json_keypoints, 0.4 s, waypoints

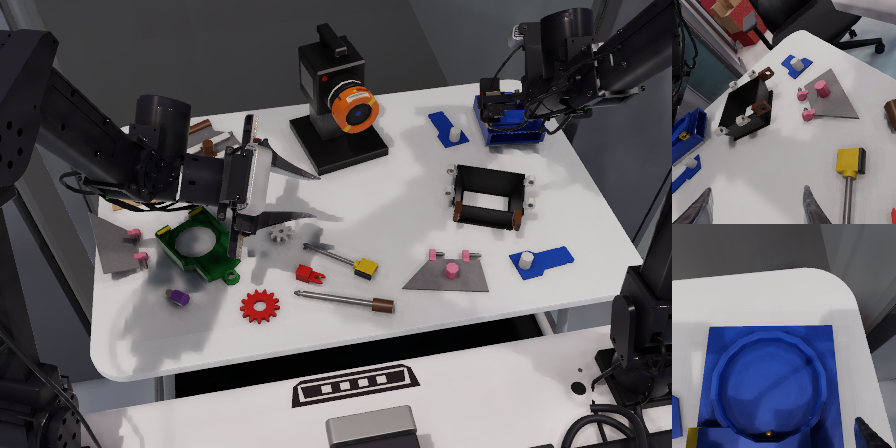R 434 -337 73, 70 -7 -71, -11 -99 -1, 85. L 275 12 114, -14 -96 -26, -76 27 -59, 45. Camera -271 78 698, 64 -12 -76, -19 -98 0
{"right": {"points": [350.1, -328.8, 158.0, 439.6, -285.0, 73.0, 428.5, -389.1, 72.2]}, "left": {"points": [291.4, 126.4, 144.5, 250.3, 20.1, 94.8, 299.9, 2.9, 132.9]}}

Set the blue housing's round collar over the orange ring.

{"right": {"points": [375.9, -331.9, 131.8, 464.4, -287.6, 46.0, 454.0, -392.1, 45.5]}, "left": {"points": [291.5, 126.4, 144.5, 250.7, 20.0, 95.1, 299.7, 3.0, 132.8]}}
